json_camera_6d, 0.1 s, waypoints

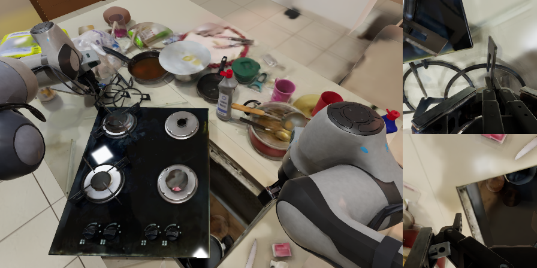R 208 162 586, 0 54 84, -88 39 -25, 88. L -436 -164 943, 8 43 90, -96 -20 18, 4. Camera 764, 0 -54 -84
{"right": {"position": [0.208, 0.162, 0.586], "rotation": [0.469, 0.742, -0.479, -0.883, 0.394, -0.255], "gripper": 0.088}, "left": {"position": [-0.436, -0.164, 0.943], "rotation": [-0.257, 0.880, -0.400, -0.963, -0.198, 0.183], "gripper": 0.004}}

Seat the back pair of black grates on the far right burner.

{"right": {"position": [0.208, 0.162, 0.585], "rotation": [0.472, 0.743, -0.474, -0.882, 0.395, -0.258], "gripper": 0.088}, "left": {"position": [-0.438, -0.160, 0.919], "rotation": [-0.190, 0.882, -0.431, -0.957, -0.068, 0.284], "gripper": 0.000}}
